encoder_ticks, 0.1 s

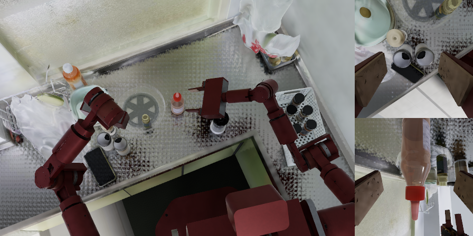R joints 147 -95 -105 -58 51 73 128, 533 13 131, 30 76 -57, -93 36 -1, 74. L joints 2 73 -30 -80 -75 115 -25, 483 312 232, 4 0 -100, -54 -84 -2, 54. Camera 66 167 1497, 29 -6 -96, -22 -98 0
3722,964,856,1390,2633,2882,3499,74,2068,2878,1706,1138,1196,3351,1765,54

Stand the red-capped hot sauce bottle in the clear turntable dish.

3720,965,857,1398,2640,2878,3489,74,2048,2888,1696,1115,1151,3391,1817,54
